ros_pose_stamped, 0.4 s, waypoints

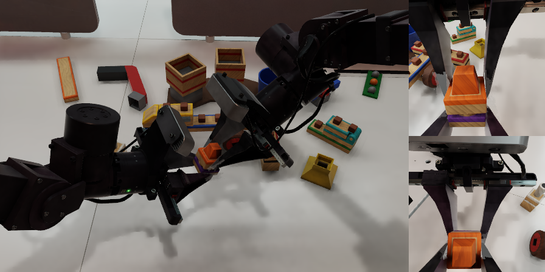R 259 14 130, -35 74 -57, 91 42 -1, 31. L 250 36 104, 36 -85 -37, -92 -38 -2, 31. Camera -74 40 533, 68 -2 -74, 0 -100 2
right_pose: {position: {x: 0.2592, y: 0.0142, z: 0.1297}, orientation: {x: -0.480, y: -0.744, z: -0.246, w: 0.394}}
right_gripper: {position: 0.0312}
left_pose: {position: {x: 0.2499, y: 0.0356, z: 0.1040}, orientation: {x: 0.687, y: -0.464, z: 0.470, w: 0.304}}
left_gripper: {position: 0.0305}

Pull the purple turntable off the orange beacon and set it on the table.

right_pose: {position: {x: 0.2599, y: 0.0135, z: 0.1376}, orientation: {x: -0.480, y: -0.739, z: -0.253, w: 0.398}}
right_gripper: {position: 0.0000}
left_pose: {position: {x: 0.2448, y: 0.0465, z: 0.0781}, orientation: {x: 0.726, y: -0.455, z: 0.432, w: 0.282}}
left_gripper: {position: 0.0000}
